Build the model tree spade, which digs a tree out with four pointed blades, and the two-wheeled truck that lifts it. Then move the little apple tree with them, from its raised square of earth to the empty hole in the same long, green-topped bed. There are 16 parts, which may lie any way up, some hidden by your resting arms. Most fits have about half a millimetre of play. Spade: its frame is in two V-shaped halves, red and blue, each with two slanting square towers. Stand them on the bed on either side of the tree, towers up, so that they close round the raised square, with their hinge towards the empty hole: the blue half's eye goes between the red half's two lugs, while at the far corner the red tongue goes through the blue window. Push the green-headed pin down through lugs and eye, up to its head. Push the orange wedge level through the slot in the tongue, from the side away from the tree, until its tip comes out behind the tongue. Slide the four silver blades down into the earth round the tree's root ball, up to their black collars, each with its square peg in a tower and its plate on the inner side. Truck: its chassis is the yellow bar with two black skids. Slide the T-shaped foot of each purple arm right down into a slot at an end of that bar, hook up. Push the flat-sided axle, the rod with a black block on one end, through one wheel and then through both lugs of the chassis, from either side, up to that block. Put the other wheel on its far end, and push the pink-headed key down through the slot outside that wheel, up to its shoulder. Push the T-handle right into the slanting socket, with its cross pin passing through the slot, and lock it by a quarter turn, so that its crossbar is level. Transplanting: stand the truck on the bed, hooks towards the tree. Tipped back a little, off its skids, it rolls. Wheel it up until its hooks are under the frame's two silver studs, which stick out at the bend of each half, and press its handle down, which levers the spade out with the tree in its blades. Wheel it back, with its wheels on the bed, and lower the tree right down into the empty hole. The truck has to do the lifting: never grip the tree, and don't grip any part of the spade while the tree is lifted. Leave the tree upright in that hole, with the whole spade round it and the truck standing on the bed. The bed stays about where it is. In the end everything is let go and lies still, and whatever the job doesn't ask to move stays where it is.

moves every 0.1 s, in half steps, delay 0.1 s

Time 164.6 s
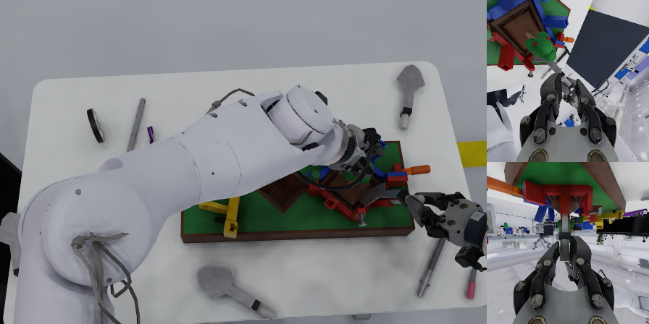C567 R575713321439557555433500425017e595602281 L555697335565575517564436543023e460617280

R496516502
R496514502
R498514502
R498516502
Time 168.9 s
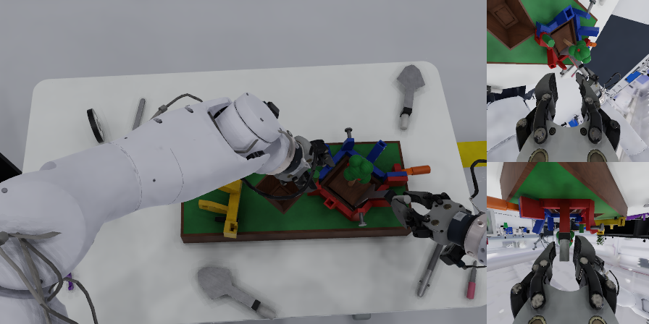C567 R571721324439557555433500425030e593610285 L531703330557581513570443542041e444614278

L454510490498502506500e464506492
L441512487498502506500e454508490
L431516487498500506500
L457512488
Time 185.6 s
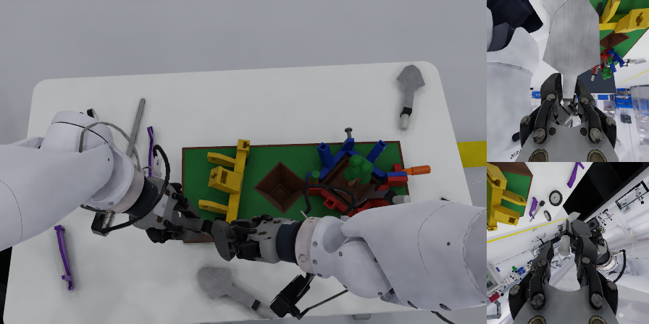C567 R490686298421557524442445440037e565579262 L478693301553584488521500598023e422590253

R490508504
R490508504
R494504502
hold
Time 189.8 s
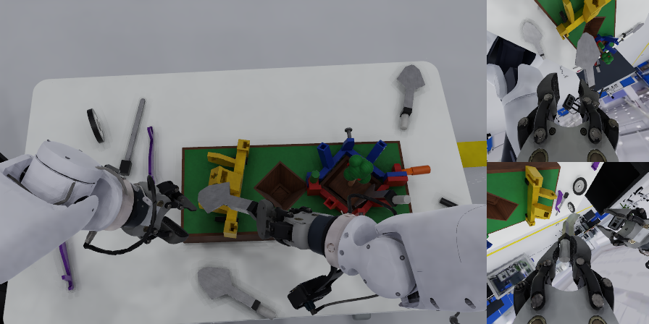C567 R506690307433562542426441468017e574579264 L476691305553584514549457576034e414589243

R516500503490534498490 L508514498530520499500
R514500501488532499490 L508514498530520499500
R514498501488532499490 L508516498530520499500
R514500503488532499490 L508518498530520499500
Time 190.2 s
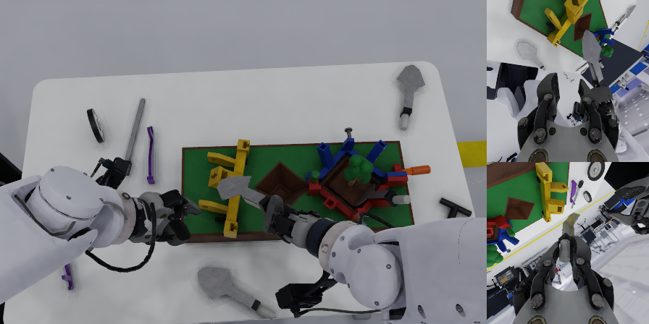C567 R510691308447567553419441493017e575578263 L477694306556579526559441555034e411591242

R514500503490532500490 L508518496530520499500
R514500505490534500490 L508516496528520499500e478526499
R512500503488534499490 L508516496528520499500e478528501
R512500505488532499490 L510516498530520499500
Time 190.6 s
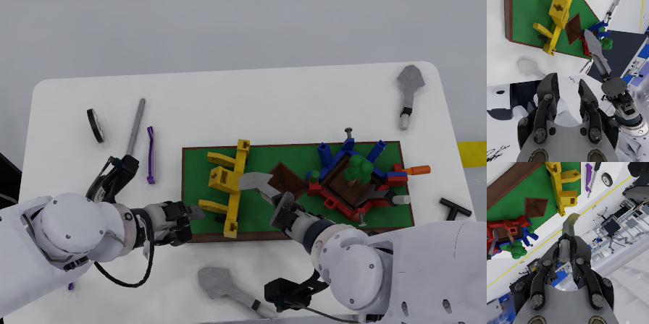C567 R515691310463572559420443519017e576578263 L478697307560572535566431530034e408595242

R514498505490532500490 L508518496528520499500
R514500507490534500490 L506518496528518499500
R514500505490534500490 L506518498530518499500
R514502505490534500490 L508518496528520499500
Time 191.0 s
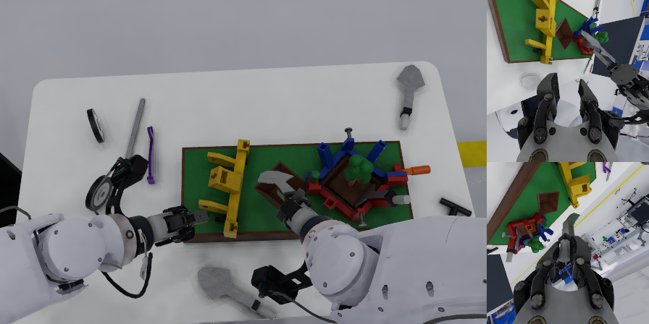C567 R519691311479577560427447543017e576579264 L480700308566563542568427502034e405600243

R514502505488532497490 L506520498528520499500
R514502505488532497490 L504518502530518499500e485536511
R512500507490534500490 L504518500528518501500e484538509
R514502505490534500490 L508516500530520499500
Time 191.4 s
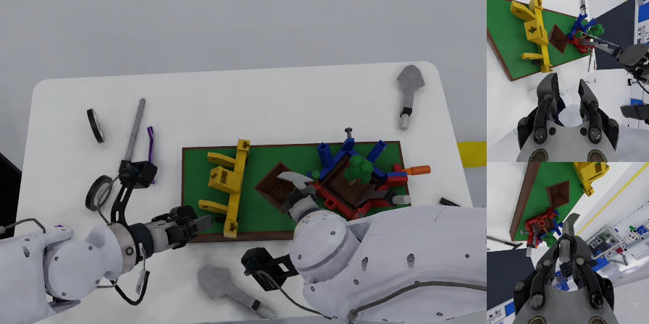C567 R523692312496582557440453564017e574580265 L481703308572553545567430475034e404605246

R514502505488534499490 L508516502530520499500
R516504505488534497490 L506518500528518499500
R514502507490534498490 L506516502530520499500
R514504505490534500490 L506518500530520499500
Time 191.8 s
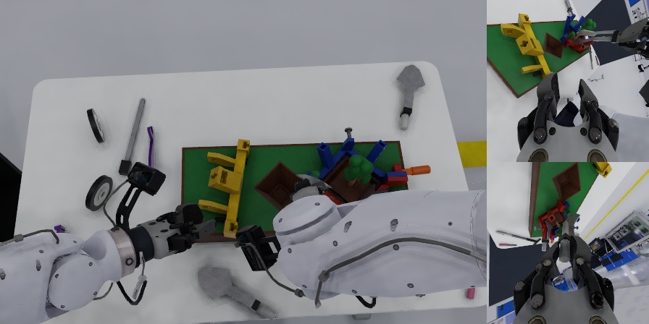C567 R527692314512586549458459581017e573582268 L483705309579543545562439450034e402612249

R514504507488534499490 L504518502530518499500
R516504507488534497490 L506518502530518499500
R516510507490532498490 L506518502530520499500
R516520505490528500490 L506518502530520501500
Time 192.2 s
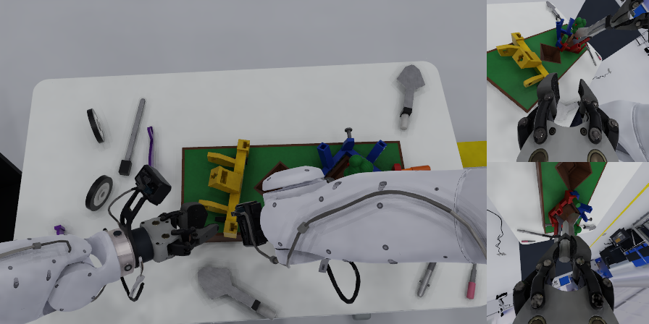C567 R531693315524589538479467592017e570585270 L484708309585532542552454428034e402620253

R512540505494518500490 L504516502526518501500e500536510
R508550504498508500490e477524517 L504514500520514501500e498532506
R504550498498504500490 L502510502518510499500
R504530500 L502508502512506501500
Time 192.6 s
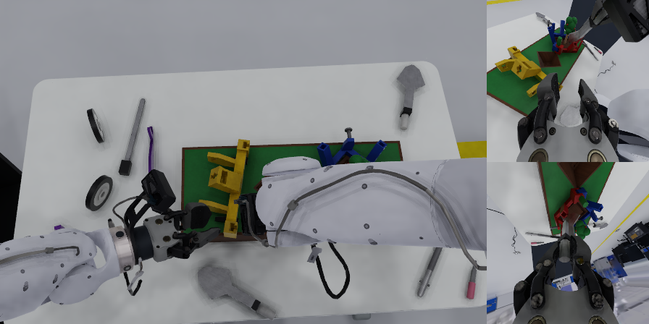C567 R533700316528590532490470595017e568590274 L485710310590525536543469415034e402626255

R504524502 L502510502512508501500
R504524504 L504508500514510501500
R504524502 L504510500514508501500
R502518502 L504508500512508501500
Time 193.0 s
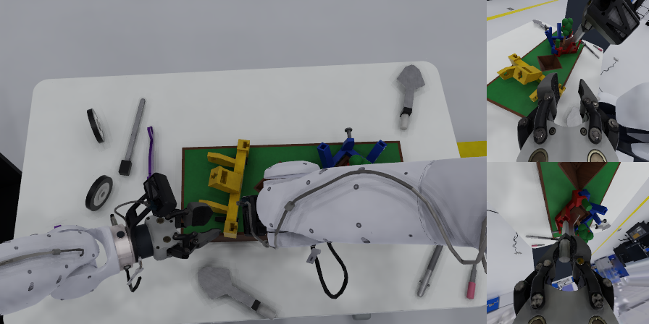C567 R534705316529590531491470595017e566593276 L486711310592522533538478410034e403629257

R502512502 L502508500508506500500
R500506502 L504510500516510501500
R500504500 L506512500524516501500
L504512502516512501500
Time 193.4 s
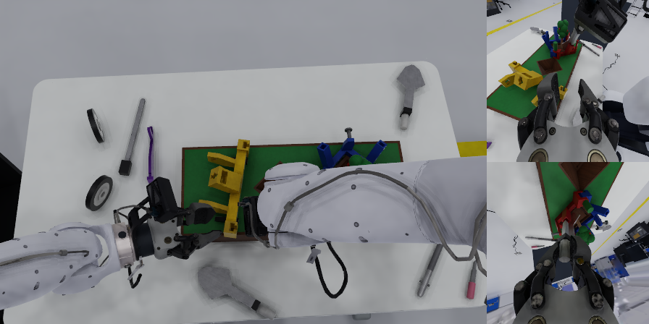C567 R534707317529590531491470595017e566594277 L487712310594518529531488406034e405632259

L502510502514510501500
L504510500518512501500
L502508500510506500500
L500506500e496510496
